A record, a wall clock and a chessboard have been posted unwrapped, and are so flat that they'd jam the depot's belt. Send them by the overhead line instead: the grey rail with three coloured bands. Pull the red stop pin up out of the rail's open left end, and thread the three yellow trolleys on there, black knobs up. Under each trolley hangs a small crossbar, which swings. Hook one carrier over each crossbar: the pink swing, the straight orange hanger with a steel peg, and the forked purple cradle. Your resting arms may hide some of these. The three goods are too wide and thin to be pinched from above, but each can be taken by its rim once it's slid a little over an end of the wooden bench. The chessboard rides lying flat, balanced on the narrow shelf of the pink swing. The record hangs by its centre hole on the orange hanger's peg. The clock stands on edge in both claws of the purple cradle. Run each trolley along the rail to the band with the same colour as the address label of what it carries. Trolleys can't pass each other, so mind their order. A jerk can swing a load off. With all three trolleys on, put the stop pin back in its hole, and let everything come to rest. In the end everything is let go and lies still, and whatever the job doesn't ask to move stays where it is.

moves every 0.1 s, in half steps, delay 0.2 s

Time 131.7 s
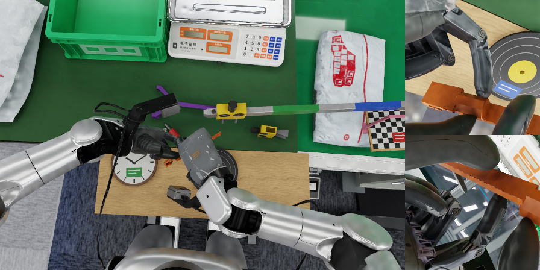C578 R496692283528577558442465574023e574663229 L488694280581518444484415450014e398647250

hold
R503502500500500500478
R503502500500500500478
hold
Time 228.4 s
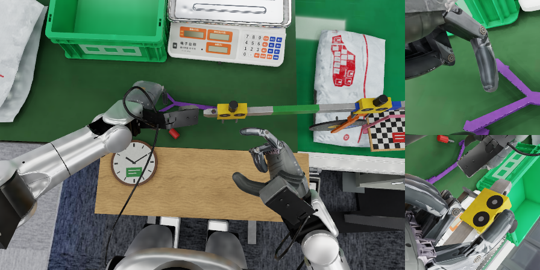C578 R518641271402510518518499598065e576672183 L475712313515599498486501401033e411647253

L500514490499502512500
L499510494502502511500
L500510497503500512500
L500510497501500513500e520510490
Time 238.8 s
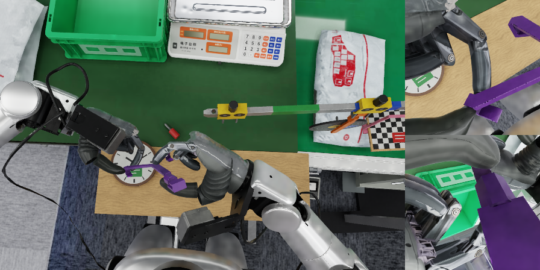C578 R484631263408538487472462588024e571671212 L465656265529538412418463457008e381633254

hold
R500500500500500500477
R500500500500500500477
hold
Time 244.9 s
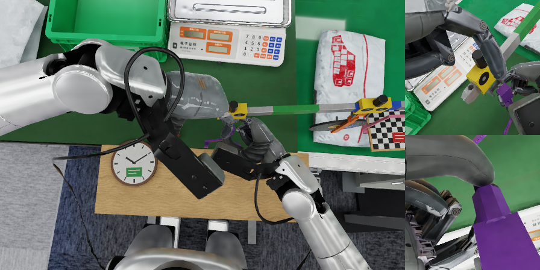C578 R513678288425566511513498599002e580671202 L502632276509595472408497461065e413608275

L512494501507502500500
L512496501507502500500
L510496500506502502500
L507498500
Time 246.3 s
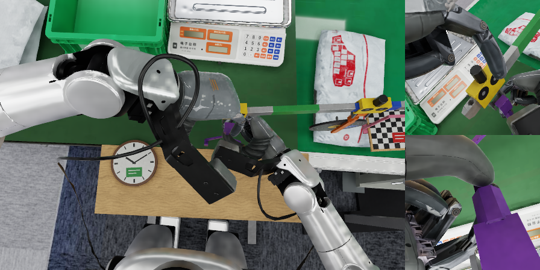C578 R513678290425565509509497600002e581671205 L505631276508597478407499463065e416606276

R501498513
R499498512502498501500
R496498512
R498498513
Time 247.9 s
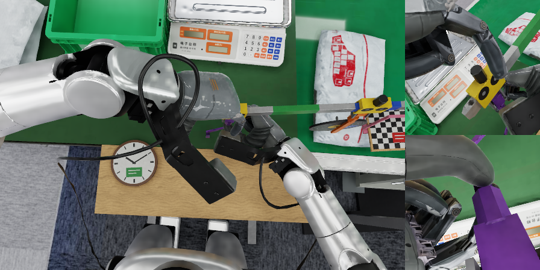C578 R514682296425565508506495600002e580670210 L505631277508597478407499463065e416606276

R497506498
R498506496
R500500500
hold
hold
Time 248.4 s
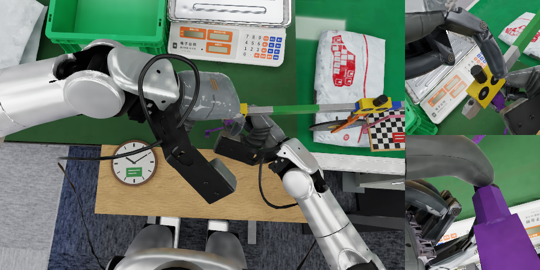C578 R513682296424565508506495600002e580670210 L505631277508597478407499463065e416606276

hold
hold
R500500500502500501522
R500500500502500501522
R500500500500500500514
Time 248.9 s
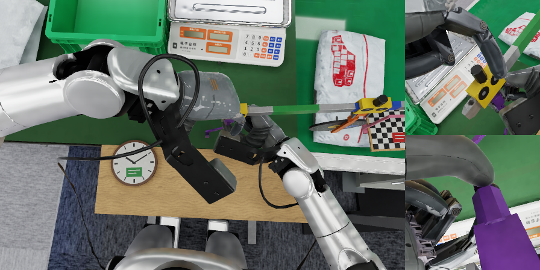C578 R513682296424565508506495600004e580670210 L505631277508597478407499463065e416606276

hold
hold
hold
hold
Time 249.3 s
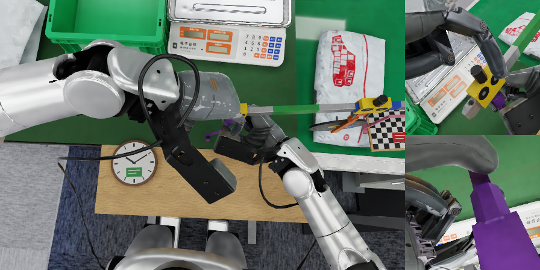C578 R513682296424565508506495600017e580670210 L505631277508597478407499463065e416606276

hold
hold
hold
hold
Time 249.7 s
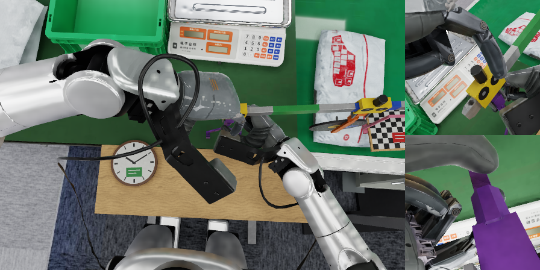C578 R513682296424565508506495600017e580670210 L505631277508597478407499463065e416606276

hold
hold
hold
hold
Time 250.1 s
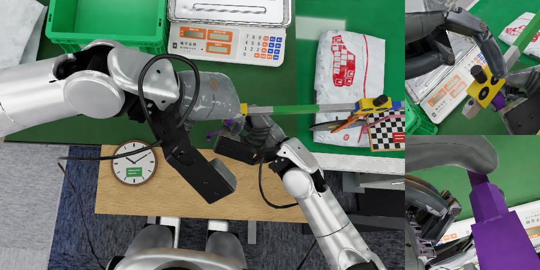C578 R513682296424565508506495600017e580670210 L505631277508597478407499463065e416606276

hold
hold
hold
hold
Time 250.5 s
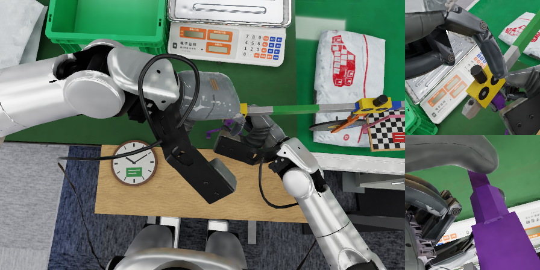C578 R513682296424565508506495600017e580670210 L505631277508597478407499463065e416606276

hold
hold
hold
hold
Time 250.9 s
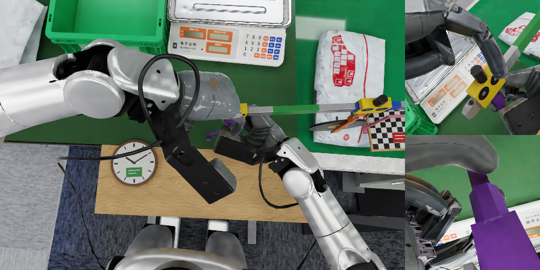C578 R513682296424565508506495600017e580670210 L505631277508597478407499463065e416606276

hold
hold
hold
hold
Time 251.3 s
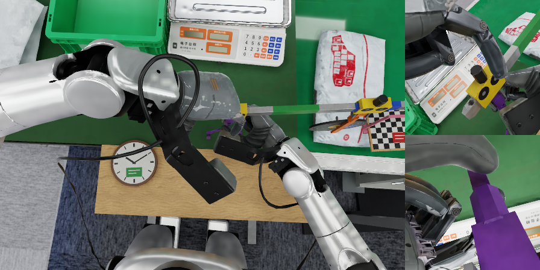C578 R513682296424565508506495600017e580670210 L505631277508597478407499463065e416606276

hold
hold
hold
hold
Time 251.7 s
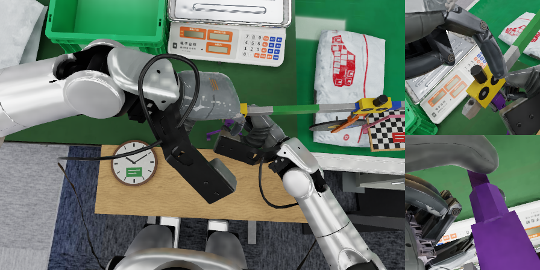C578 R513682296424565508506495600017e580670210 L505631277508597478407499463065e416606276

hold
hold
hold
hold
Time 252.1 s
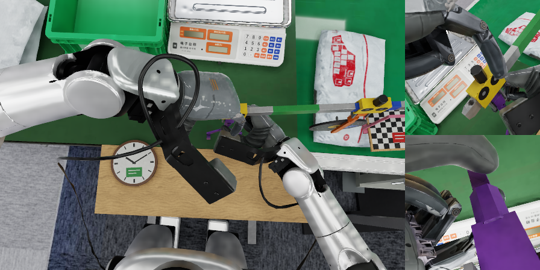C578 R513682296424565508506495600017e580670210 L505631277508597478407499463065e416607276

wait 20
R514496498 L479522495497494498500
R527492497 L460544491492488497500
R534492497 L445558490488484496500
R521494498 L463542493490490497500
R530488497 L465544494491488499500
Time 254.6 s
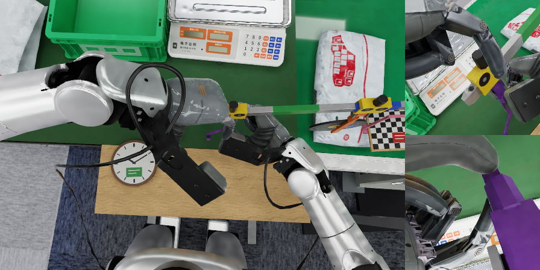C578 R517681296424565508506495600017e582669210 L501635275511597476409500458065e411611275

R542480496 L463552493491484499500
R551478497 L453566493490480500500
R534486497 L467546494493486500500
R516496499 L469548495492486501496
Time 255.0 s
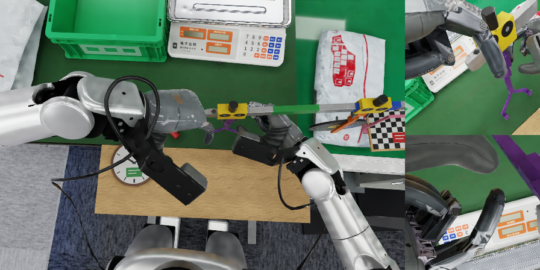C578 R523677295424564508506495600017e587668208 L494645274515595472413498450065e402619271

R503502500 L466556496492482501500
L459570493490478503500
L471548492493486503500
L473548493493486503500
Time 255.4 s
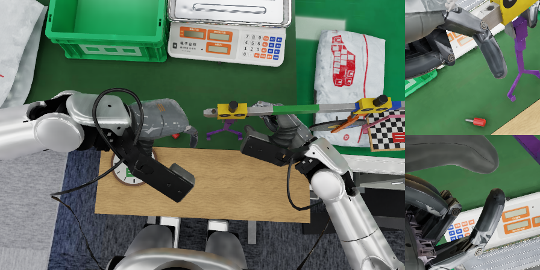C578 R526676295424565508506494600017e589668208 L487655273518594469420495440065e395625266

L471556496494482501500
L463572493490480503500
L475548494492488501500
L477550494493488503495
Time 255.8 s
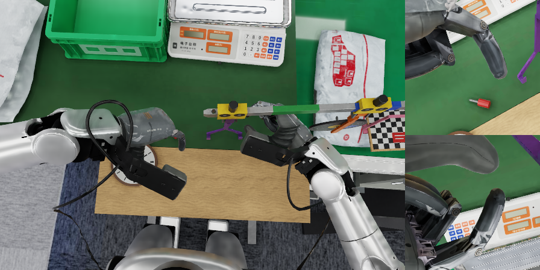C578 R526676295424565508506495600017e589668208 L482666273520593468428492432065e389631260

L475560497494482501495e483538458
L469574492490480503500e482544450
L477552491492486501500
L481550492494486501500
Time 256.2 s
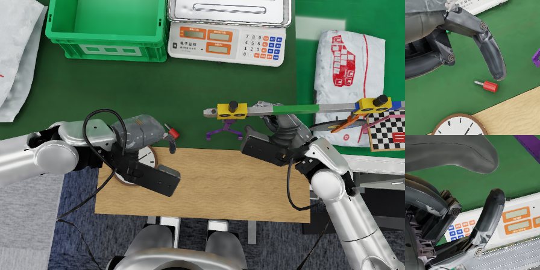C578 R526676295424565508506495600017e589668208 L477677273523592467435489425060e386636254

L478560497496482502500
L474570491492482504500
L481550492493488503500e497528466
L489542492496490499500e500526466
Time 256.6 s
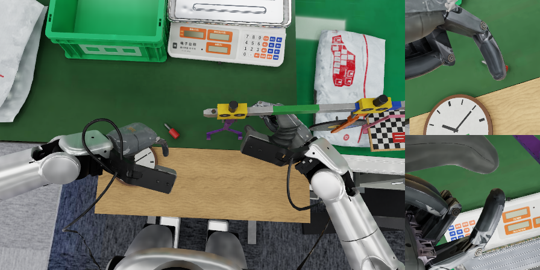C578 R526676295424565508506495600017e589668208 L473688272525591467445485418060e384641247

L493540490496490499500
L493538490494490501500
L495530494497492500500
L496524495
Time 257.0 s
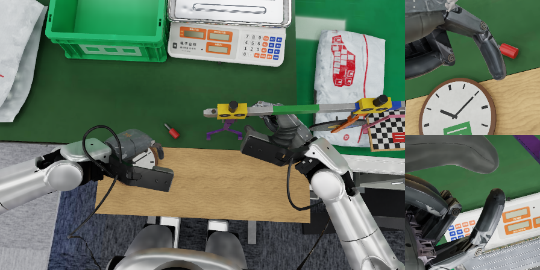C578 R526676295424565508506495600017e589668208 L470696271527590466452483414059e383645242

L498520496498496499500
L498516496e504514481
L499514494498496499500e504514481
L500514493
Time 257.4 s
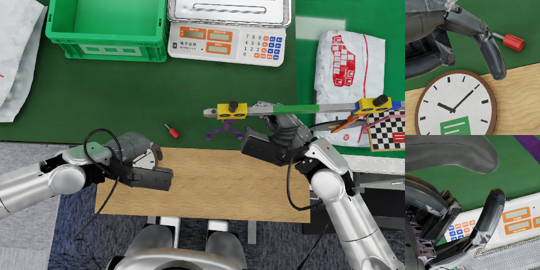C578 R526676295424565508506495600017e589668208 L469701271528590467455482413059e384647240

L498514496497496500500
L497512498
L500508497
L500504497
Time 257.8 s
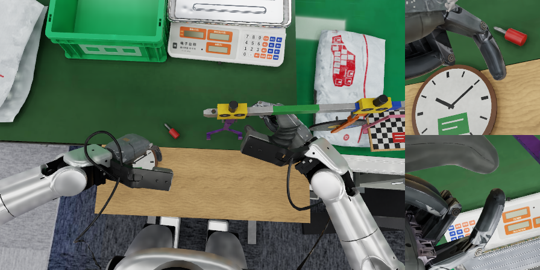C578 R526676295424565508506495600017e589668208 L469703271529590467457481412059e384649238

hold
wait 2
L500528503
L501552508
L503552507
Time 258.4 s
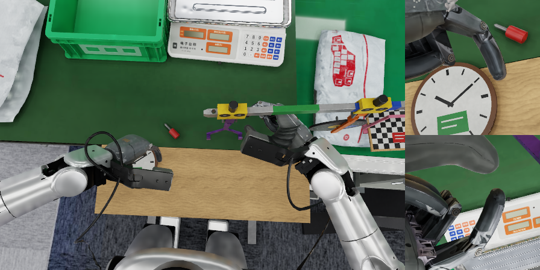C578 R526676295424565508506495600017e589668208 L469705271529590467457481412059e385649238

L504540505
L503534502
L503528502
L503522502500498497500
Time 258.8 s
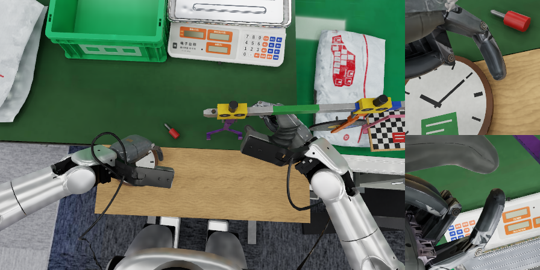C578 R526676295424565508506495600018e589668208 L469715272529590467457481412059e388651237

L502516501e511510488
L501514498
L502514497
L502512497
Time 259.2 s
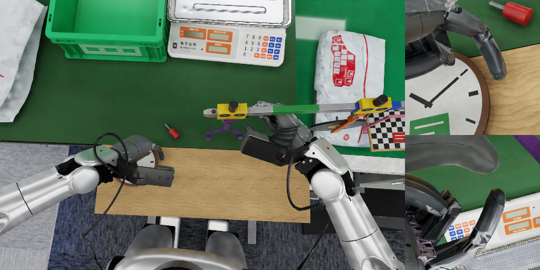C578 R526676295424565508506495600018e589668208 L469719273530590467458482411059e391653236

L501512498
L501512498
L501508498
L503504500
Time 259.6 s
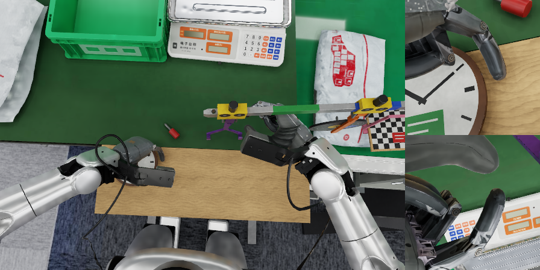C578 R526676295424565508506495600018e589668208 L469721273530590467458481411059e392654236

hold
hold
hold
hold
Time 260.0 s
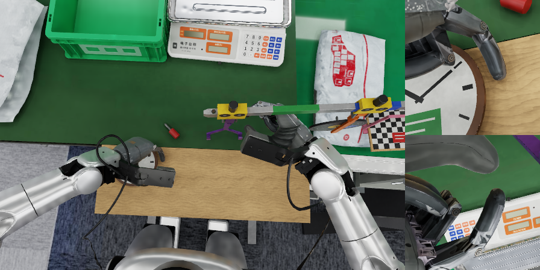C578 R526676295424565508506495600018e589668208 L469722273530589467458481411059e392654236

hold
L500502500
L500504500
L500504500
L500504500
L500504500
L500504500
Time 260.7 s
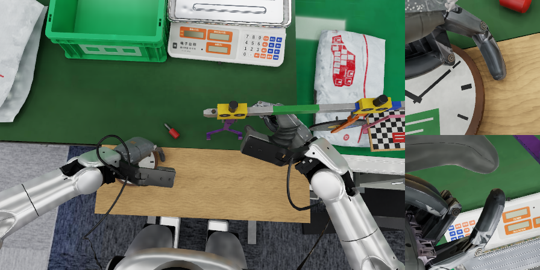C578 R526676295424565508506495600018e589668208 L469723273530589467458481411059e393654236

L500500500
hold
hold
hold
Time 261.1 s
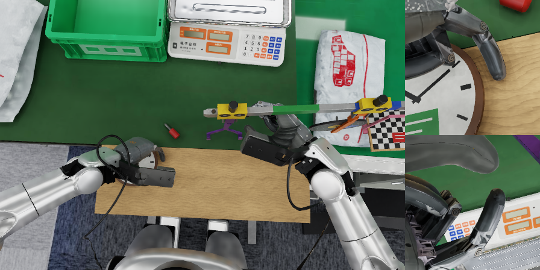C578 R526676295424565508506495600018e589668208 L469723273530589467458481411059e393654236

L493500500
L484500498
L483500500
L481500499
L480500498
L484500498
L483500500
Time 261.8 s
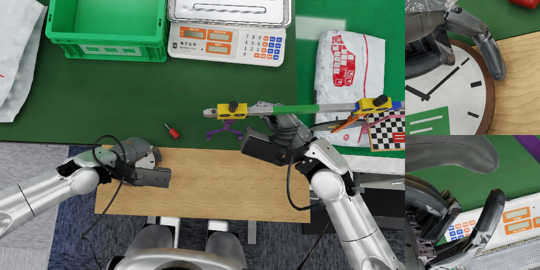C578 R526676295424565508506495600018e589668208 L466723273530590467458481411059e391653235

L480500500
L483500500
L481500499
L480500498
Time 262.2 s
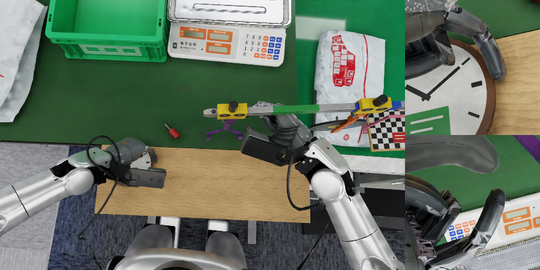C578 R526676295424565508506495600018e589668208 L463723272530589467458481411059e389653235

L483500500
L483500500499500502500
L478500499
L481500499
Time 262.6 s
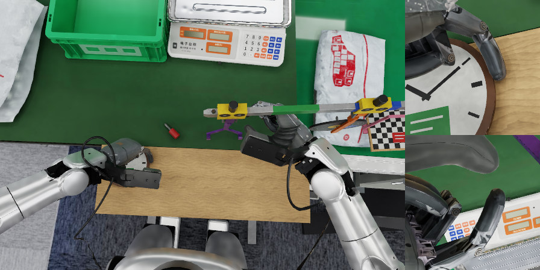C578 R526676295424565508506495600018e589668208 L460723272530589467458481411059e387652234

L481500499
L480500498
L483500500
L483500500
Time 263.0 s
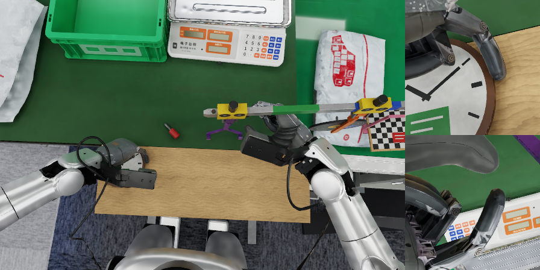C578 R526676295424565508506495600018e589668208 L457723272529590466458481412059e385651234

L481500499
L481500499
L488500499
L488500499
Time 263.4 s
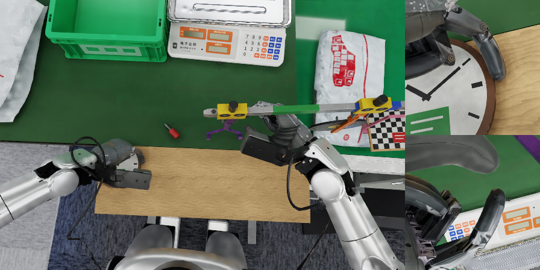C578 R526676295424565508506495600018e589668208 L455723272529590466458481412059e383650233

L486500500
L484500501
L486500500
L490500500
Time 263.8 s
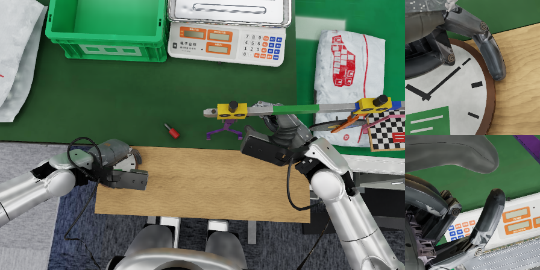C578 R526676295424565508506495600018e589668208 L453723271529590466457481412059e381650233

L494500501
hold
hold
hold
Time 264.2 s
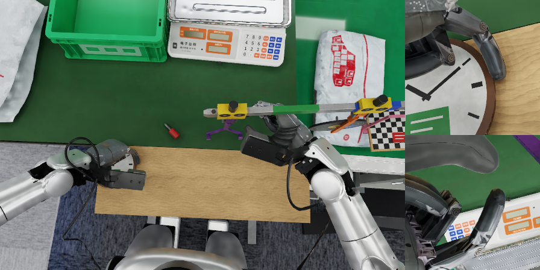C578 R526676295424565508506495600018e589668208 L451723271529590466458481412059e380649233

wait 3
L500470500
L503438500
L495440504495490494500
L484456506488482489500
L479478502482476487500
L480488500480472486500
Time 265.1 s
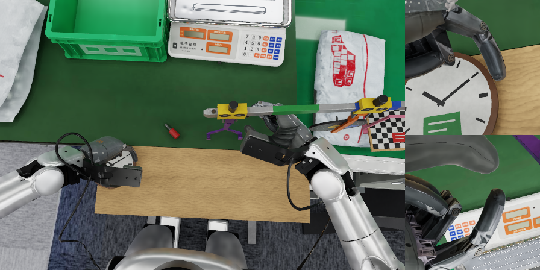C578 R526676295424565508506495600018e589668208 L451713272534587465461479410059e376646232

L482494502480472486500
L480498500479472488500
L480500500478472487500
L480502498478472487500
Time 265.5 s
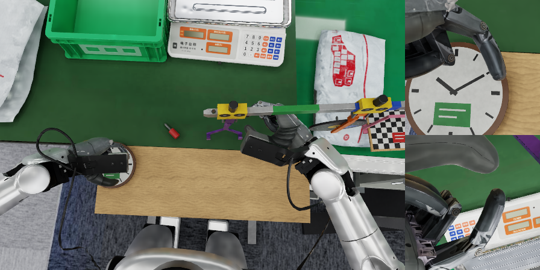C578 R526676295424565508506495600018e589668208 L448710273551577462477469408059e373645228

L481502499479472485495
L481502499479472485495
L480504498478472487500
L480504498478472487500
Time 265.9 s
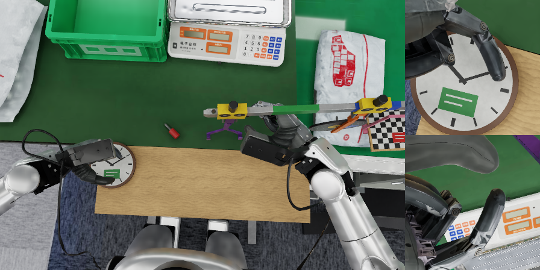C578 R526676295424565508506495600018e589668208 L444709273567564463491457410056e371645224

L478506497478472487500
L476506495479472488500
L476506495479472488495
L477506494478472487495
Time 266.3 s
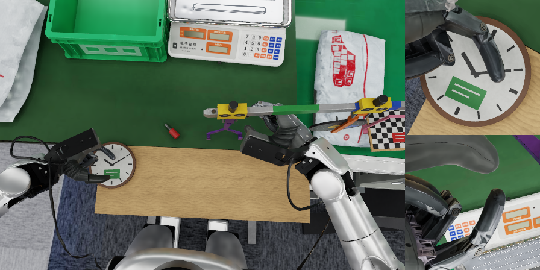C578 R526676295424565508506495600018e589668208 L440709274581550469504443418054e370646220

L477506494478472487500
L475508494478472487500
L475508494478472487500
L475506494478472487500
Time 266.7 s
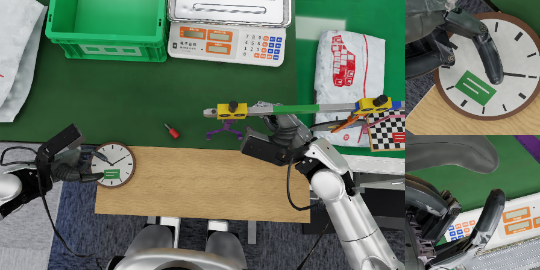C578 R526676295424565508506495600018e589668208 L436709273591537481513431429049e369646215

L476506493478472487494
L476506493478472487494
L476506493477472484500
L476506493477472484500
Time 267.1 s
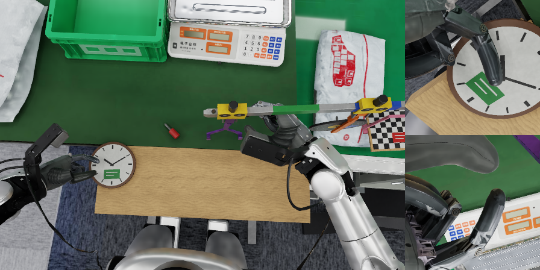C578 R526676295424565508506495600018e589668208 L431710273597524496518419444044e368646211

L477508491478474487500
L480508490478474487500
L481506492477472484494
L484506491478472482494
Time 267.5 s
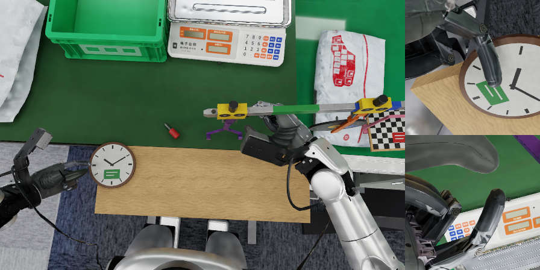C578 R526676295424565508506495600018e589668208 L425710273598514513518410461042e367645206

L485508490478474482500
L485510490477474484500e526520457
L493508493487486491500e528522461
L505512486487486488500
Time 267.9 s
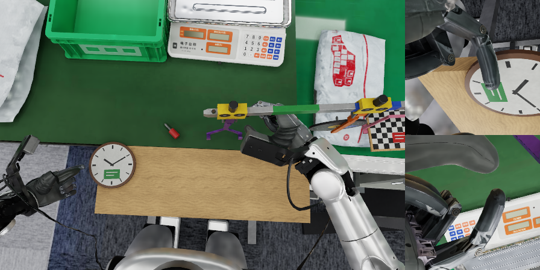C578 R526676295424565508506495600018e589668208 L420711273595506532513403479036e368646202

L499512492485482487500
L495510494485484490500
L499510492487486491500e530518472
L499510494487486491500e537522470
